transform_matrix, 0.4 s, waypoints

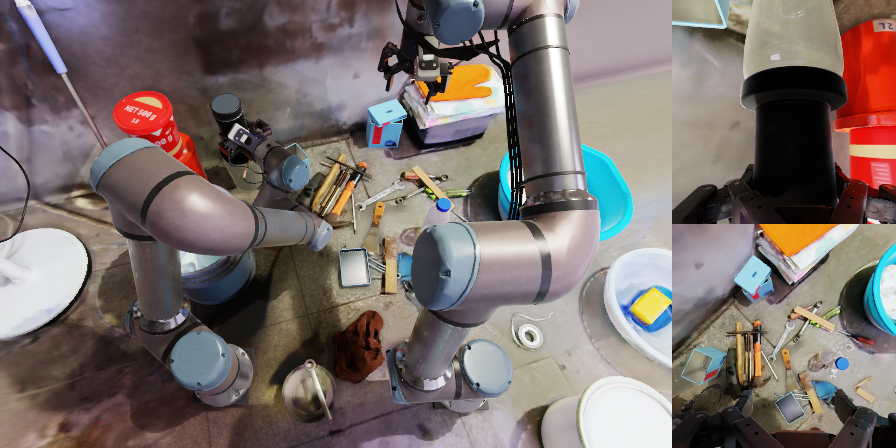R 532 -130 478, 1 0 -100, -44 -90 0, 87. L 635 330 251, 70 68 -22, -70 72 0, 78. Camera -146 29 1061, 50 -1 -86, 2 -100 2
right matrix: 0.896 -0.443 0.008 0.532 -0.443 -0.896 -0.001 -0.130 0.008 -0.003 -1.000 0.478; gripper: 0.087
left matrix: -0.155 -0.696 0.701 0.635 -0.152 0.718 0.679 0.330 -0.976 -0.002 -0.217 0.251; gripper: 0.078

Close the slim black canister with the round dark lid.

right matrix: 0.896 -0.444 0.007 0.531 -0.444 -0.896 -0.002 -0.130 0.007 -0.001 -1.000 0.478; gripper: 0.088
left matrix: -0.155 -0.695 0.702 0.635 -0.156 0.719 0.678 0.331 -0.976 -0.004 -0.219 0.248; gripper: 0.042
